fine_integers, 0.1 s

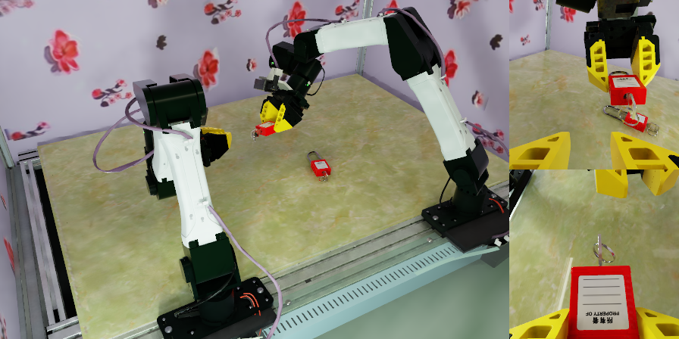R 351 -1 132, -30 75 -59, 95 19 -24, 38. L 366 121 131, 21 -98 2, -96 -20 19, 26. Camera -492 481 693, 72 -37 -58, -46 -89 0
35096,-113,13237,-15313,-16491,-4905,3812,36619,12146,13051,14111,-9342,12341,2578

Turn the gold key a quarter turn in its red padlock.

36384,2844,8770,-14639,-17404,-5350,0,38076,16594,13546,14798,-8529,13123,2636
